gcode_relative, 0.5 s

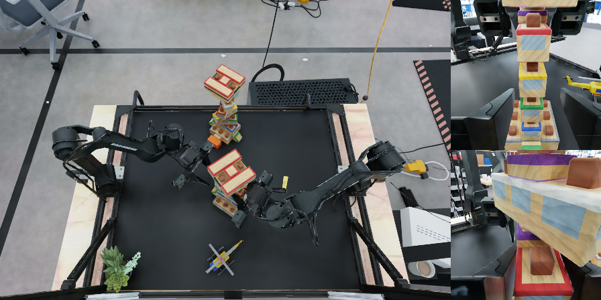R -56 -6 193, 56 81 -17, 82 -57 0, 31. L -9 68 153, -57 -80 -18, -82 58 2, 45. Camera -295 17 1010, 41 0 -91, 0 -100 0

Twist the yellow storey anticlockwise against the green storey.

T1 G91 G1 X0.0 Y0.0 Z0.0 A0.0 B0.0 C0.0 S0.0
T2 G91 G1 X-15.5 Y-22.4 Z-2.7 A-0.6 B-0.4 C-0.6 S45.4
